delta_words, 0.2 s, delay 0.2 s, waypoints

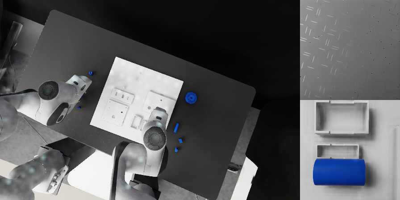R 11 804 -95, -1 100 -1, 34 1 94, 77. L -358 882 60, 0 100 0, 58 0 82, 32. Camera 910, 0 100 5, 100 0 0

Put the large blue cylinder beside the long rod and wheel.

R left 20 down 35 away 5 tipaway 0 open 1 L up 4 tipaway 0 open 2
